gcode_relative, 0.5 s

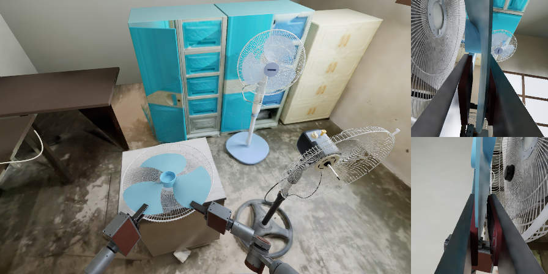R 447 54 104, 49 87 2, 2 2 -100, 6. L 424 249 127, 88 -46 -8, 13 8 99, 8. Base. Camera 62 3 885, 71 0 -70, -1 -100 0

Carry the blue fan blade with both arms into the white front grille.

T1 G91 G1 X4.7 Y6.1 Z-3.5 A-0.4 B0.4 C0.2 S0.0
T2 G91 G1 X4.9 Y6.5 Z-4.8 A-0.5 B0.4 C0.0 S0.0
